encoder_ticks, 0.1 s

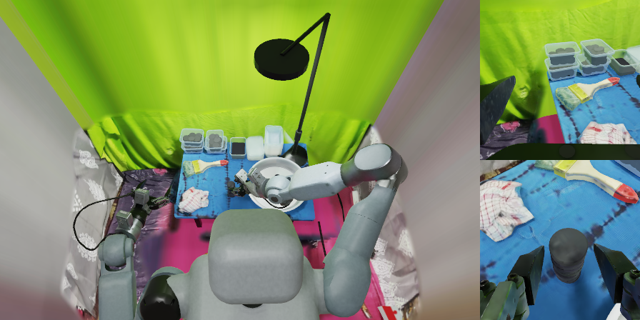R joints 48 62 -109 113 108 1 18, 480 51 98, 44 57 -70, 79 -61 0, 47. L joints 99 -62 -73 -135 -39 34 25, 423 327 248, 93 -26 -26, -27 -96 -1, 101. Camera -104 22 1216, 54 -1 -84, -3 -100 -1
2591,2754,811,3337,3280,2057,2248,47,3177,1339,1221,515,1604,2438,2332,101

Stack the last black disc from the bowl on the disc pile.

2590,2754,811,3337,3278,2057,2248,48,3177,1339,1221,515,1604,2438,2332,101
